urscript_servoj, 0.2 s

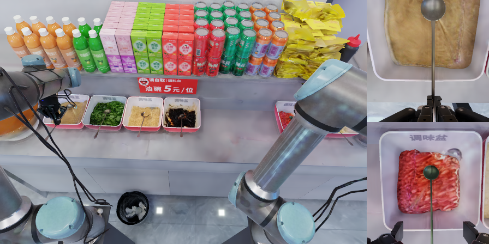R joints 51 -67 107 -127 -93 141, 506 -605 153, -8 -1 -100, 0 -100 1, 88. L joints 101 -66 105 -112 -86 191, 455 594 139, -31 0 -95, 0 -100 0, 6. Camera -132 1 1052, 56 -1 -83, 2 -100 3
servoj([0.8879, -1.1639, 1.8591, -2.2098, -1.6203, 2.4632]) # right
rq_move(0) # right
servoj([1.7659, -1.1470, 1.8340, -1.9561, -1.5091, 3.3272]) # left
rq_move(238) # left

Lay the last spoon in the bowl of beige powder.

servoj([1.7722, -1.1361, 1.8301, -1.9599, -1.5061, 3.3327]) # left
rq_move(255) # left
